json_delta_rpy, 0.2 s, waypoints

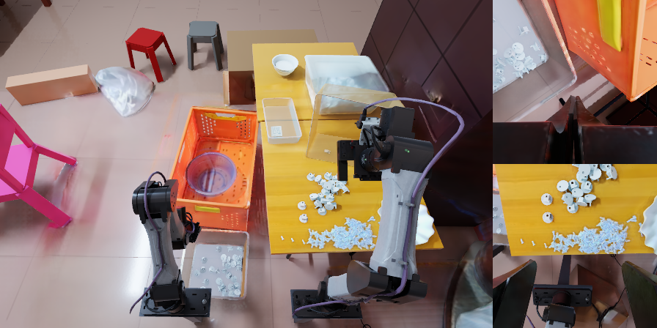R 276 -273 812, 51 0 -86, 2 -100 1, 87. L 288 213 354, 53 -2 -85, 80 -30 51, 0. Camera -114 28 1449, 55 -1 -84, 1 -100 2

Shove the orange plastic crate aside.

{"left": {"position": {"x": 17.6, "y": -4.1, "z": -28.5}, "rotation": {"roll": -3.9, "pitch": -3.4, "yaw": 6.5}}}
